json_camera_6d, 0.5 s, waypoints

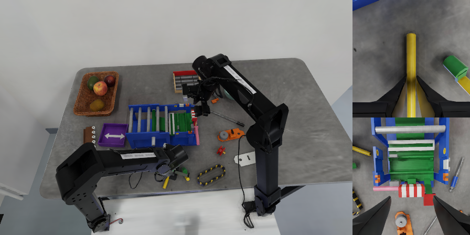R 84 -36 845, -23 55 80, -3 -83 56, 63. L -28 231 872, 9 35 93, 95 25 -19, 13. Camera 865, -1 -57 -82
{"right": {"position": [0.084, -0.036, 0.845], "rotation": [-0.973, -0.103, -0.208, -0.033, -0.826, 0.563], "gripper": 0.063}, "left": {"position": [-0.028, 0.231, 0.872], "rotation": [0.299, -0.903, 0.307, 0.950, 0.251, -0.188], "gripper": 0.013}}

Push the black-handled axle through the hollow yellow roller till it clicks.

{"right": {"position": [0.104, -0.039, 0.863], "rotation": [-0.965, -0.157, -0.210, 0.008, -0.819, 0.573], "gripper": 0.040}, "left": {"position": [-0.023, 0.199, 0.831], "rotation": [0.300, -0.903, 0.307, 0.949, 0.251, -0.188], "gripper": 0.000}}
